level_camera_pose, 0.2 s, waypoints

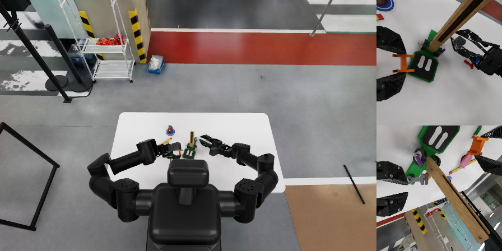R 103 1327 745, -71 34 61, 19 -75 63, 17. L -51 1314 623, 51 81 30, 14 27 -95, 37. Camera 1384, 1 84 54, 100 -1 0
R526832436429534561519425563017 L487829406551581530514527405037

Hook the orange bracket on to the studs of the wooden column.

R526832436429534562519425563016 L490828406551578536530524408000
